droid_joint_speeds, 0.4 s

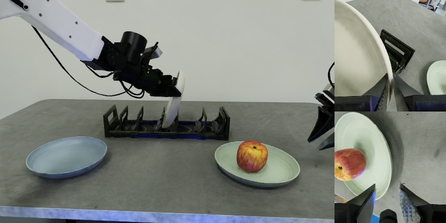R joints -28 107 79 -79 -35 -31, 294 -354 83, 4 61 -79, -5 -79 -61, 27. L joints -31 107 73 4 20 -1, 429 -20 156, 51 -72 -47, -73 -65 20, 6. Camera -224 -51 326, 94 8 -32, 9 -100 0

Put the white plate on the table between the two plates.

[0.00, 0.00, 0.00, 0.00, 0.00, 0.00, 0.68, 0.01, -0.13, 0.17, -0.12, 0.09, -0.15, 1.00]
